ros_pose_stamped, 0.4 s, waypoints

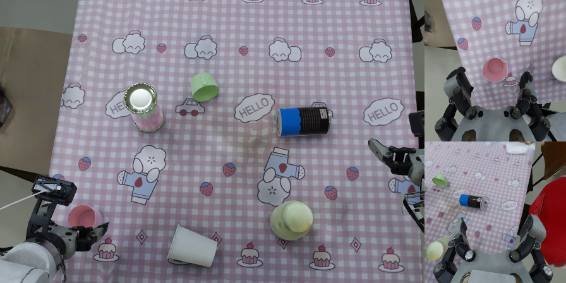R 461 -350 210, 80 19 -56, 25 -97 3, 120. L 293 264 79, 50 -9 -86, -18 -98 0, 106. Camera 225 -11 924, 28 1 -96, 4 -100 0
right_pose: {position: {x: 0.4614, y: -0.3499, z: 0.2098}, orientation: {x: -0.875, y: -0.120, z: -0.466, w: 0.047}}
right_gripper: {position: 0.1202}
left_pose: {position: {x: 0.2931, y: 0.2645, z: 0.0793}, orientation: {x: 0.961, y: -0.086, z: 0.261, w: 0.024}}
left_gripper: {position: 0.1062}

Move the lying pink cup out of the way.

left_pose: {position: {x: 0.3011, y: 0.2609, z: 0.0370}, orientation: {x: 0.963, y: -0.085, z: 0.256, w: 0.024}}
left_gripper: {position: 0.1058}
